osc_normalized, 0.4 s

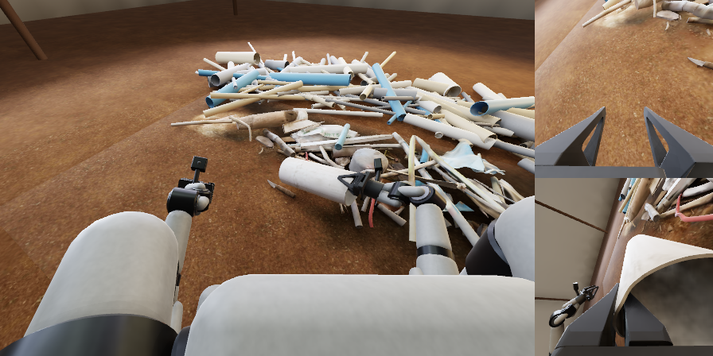R 563 -202 243, 65 73 -23, 16 -42 -89, 5. L 530 298 222, 74 15 -66, -1 -97 -24, 59. Base. Camera 63 62 762, 69 0 -72, 0 -100 1

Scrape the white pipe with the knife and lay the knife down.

[0.070, -0.083, 0.621, -0.446, -0.115, 0.504, 1.00, 0.000, 0.000, 0.000, 0.000, 0.000, 0.000, -0.34, 0.000, 0.000, 0.000]
